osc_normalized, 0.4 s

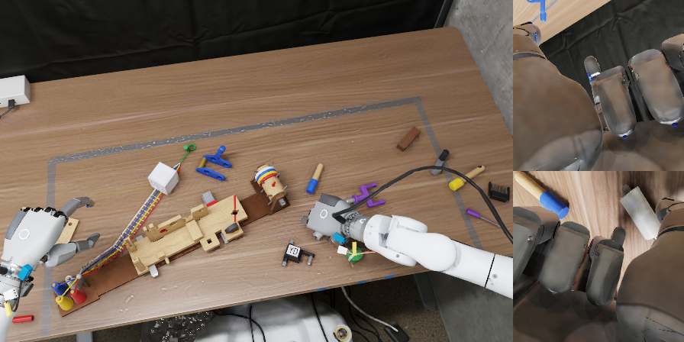R 430 -160 25, 23 -26 -94, -84 -54 -6, 38, tips -64 -139 233, -62 -188 234, -30 -145 134, -9 -147 130, 10 -154 122. L 467 341 225, 45 -44 -78, 86 -3 52, 54, tips -66 137 226, -66 202 227, -30 153 127, -9 155 123, 10 161 115. Camera 47 80 1131, 46 -9 -88, -19 -98 0

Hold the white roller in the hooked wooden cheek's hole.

[0.003, -0.005, -0.055, -0.006, -0.002, 0.001, 0.43, 0.010, -0.021, -0.005, 0.010, 0.025, -0.005, 0.000, 0.000, 0.000, 0.000, 0.000, 0.000, 0.000, 0.000, 0.000, 0.000, 0.000, 0.000, 0.000, 0.000, 0.000, -0.19, 0.000, 0.000, 0.000, 0.000, 0.000, 0.000, 0.000, 0.000, 0.000, 0.000, 0.000, 0.000, 0.000, 0.000, 0.000]
